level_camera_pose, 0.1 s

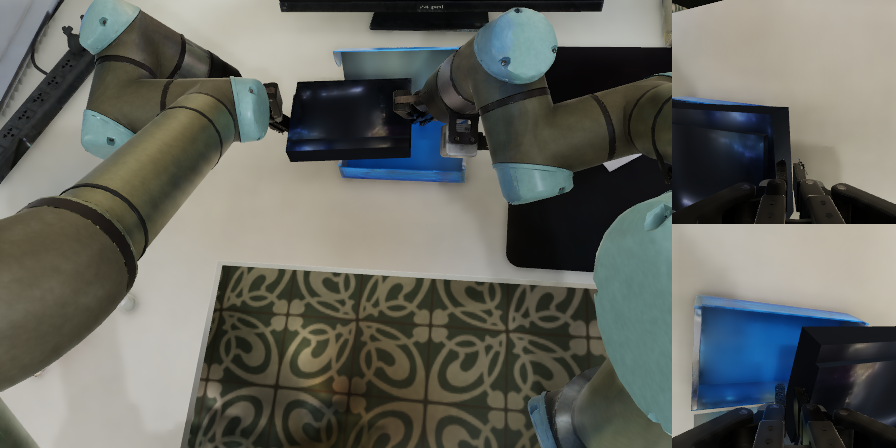R 2 787 511, -34 88 34, -94 -34 -7, 9. L -217 797 527, 50 86 4, -86 50 9, 8. Camera 902, -15 91 39, 99 16 0
R500697378466588534406466493009 L446699382550586504414550509008

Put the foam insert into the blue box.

R504697377465588533406465493010 L450699381551586504414550510008
